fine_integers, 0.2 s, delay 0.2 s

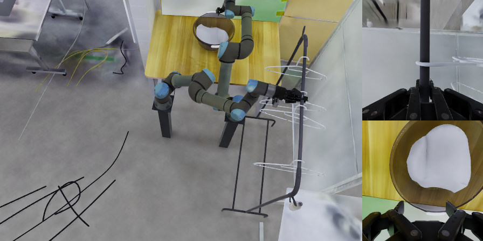R 787 -76 282, 28 13 -95, -29 96 4, 88. L -218 -589 755, -10 -99 -3, 0 3 -100, 20. Camera -1096 -58 2191, 40 8 -91, 18 -98 0
78696,-7574,28171,-4024,28057,1227,8759,-21823,-58859,75491,-1097,-21983,21336,2000

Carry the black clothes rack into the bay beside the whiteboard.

78691,-7574,28168,-4017,28058,1207,8760,-21882,-58943,75287,-1119,-22014,21313,0
